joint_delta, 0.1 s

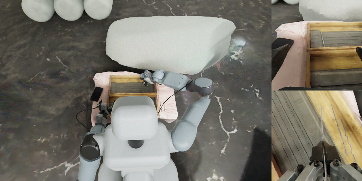R joints 24 54 -84 82 69 -29 -12, 614 -70 311, 37 38 -85, 87 -46 17, 4. L joints 102 -74 -32 -128 -14 14 0, 419 212 385, 95 -14 -27, -14 -99 2, 101. Camera -169 -9 1533, 50 0 -87, -3 -100 -2

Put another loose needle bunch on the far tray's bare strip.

R512554469423472545435496
